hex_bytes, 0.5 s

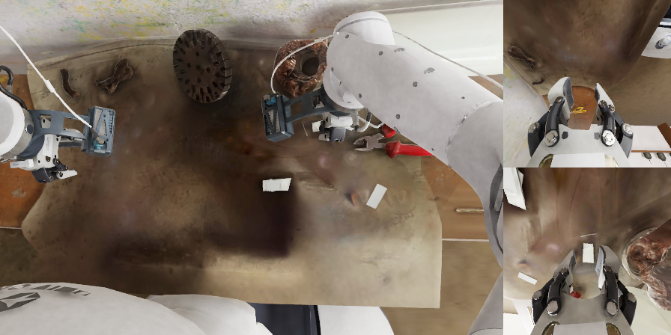R -57 838 276, -31 95 -4, -12 0 99, 38. L -454 697 201, 1 100 0, 0 0 -100, 39. Camera 850, -21 95 23, 98 22 0

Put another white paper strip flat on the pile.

7F7800820805806805D51800800800800800800AE6
